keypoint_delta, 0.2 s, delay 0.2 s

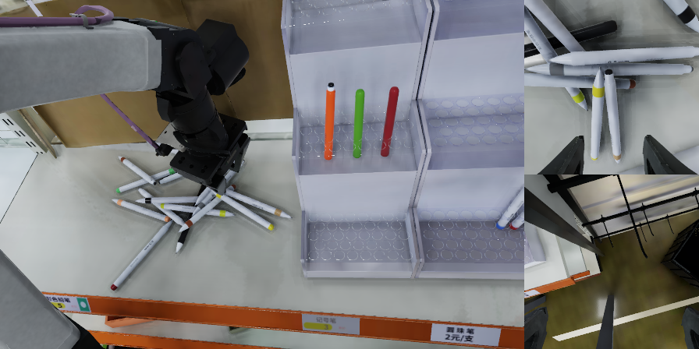R 415 248 66, 16 89 42, 92 2 -39, 90. L -142 480 339, 2 100 3, 50 -4 87, 38. Camera 550, -14 81 57, 98 18 0

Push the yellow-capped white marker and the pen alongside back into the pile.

R500500500500499500500500500 L497499498492503489498498495
